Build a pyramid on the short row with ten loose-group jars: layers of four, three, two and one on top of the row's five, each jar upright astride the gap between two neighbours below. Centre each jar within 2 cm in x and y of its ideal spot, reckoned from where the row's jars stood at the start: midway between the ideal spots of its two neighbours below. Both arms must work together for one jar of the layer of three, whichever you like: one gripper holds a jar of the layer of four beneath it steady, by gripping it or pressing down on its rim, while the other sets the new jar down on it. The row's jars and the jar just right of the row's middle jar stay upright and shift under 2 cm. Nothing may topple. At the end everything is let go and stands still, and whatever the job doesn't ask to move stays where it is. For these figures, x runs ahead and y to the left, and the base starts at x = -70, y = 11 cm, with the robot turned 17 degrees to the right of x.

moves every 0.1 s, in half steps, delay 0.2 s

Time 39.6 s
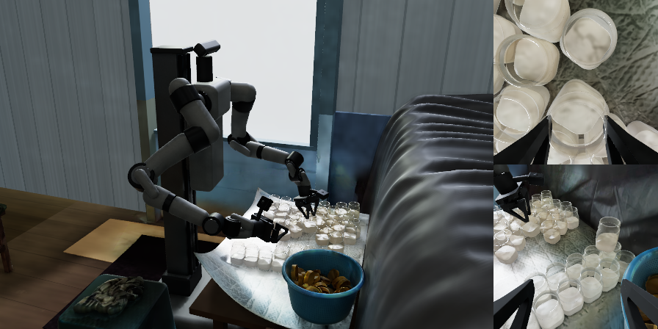C520 R530686603574527562564500423074e414638598 L569718689522595479431500428044e491646736

L505418472499504498500
L508452444499508496500
L500472430498510499500
L503482431500508500500
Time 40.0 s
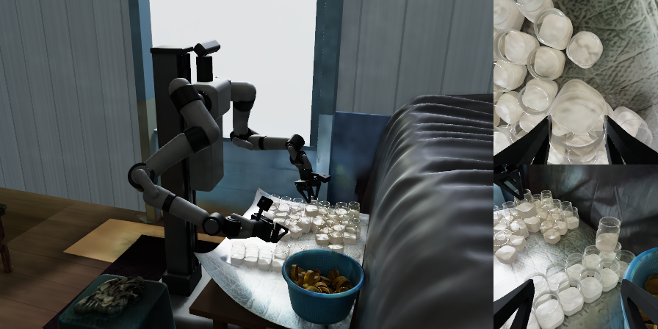C520 R530686603574527562564500423074e414638598 L569701687522595479430500429044e494644739

L511486433501506498500
L512486427501508496500
L506490453e525496477
L507492455499504498500
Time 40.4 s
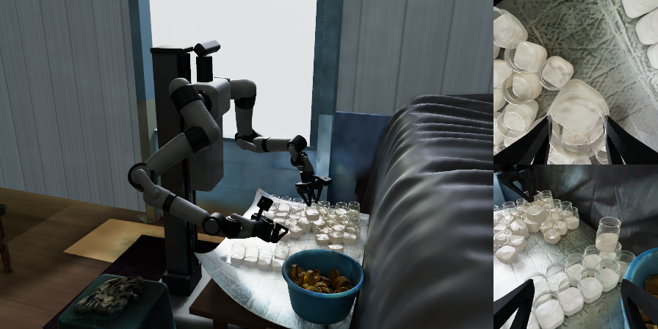C520 R530686603574527562564500423074e414638598 L568698672520595477425499433044e499644732

L507496442500506500500
L507494424499508498500
L506490445497506497500
L508494452499504496500
